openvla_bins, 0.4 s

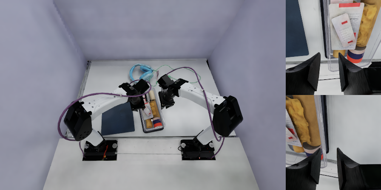R 141 79 815, -16 37 92, 97 -11 21, 29. L -22 90 793, 13 29 95, 96 -27 -5, 32. Camera 846, 0 -51 -86

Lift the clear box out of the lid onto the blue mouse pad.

125 127 129 127 127 128 74 128 127 127 127 128 128 83
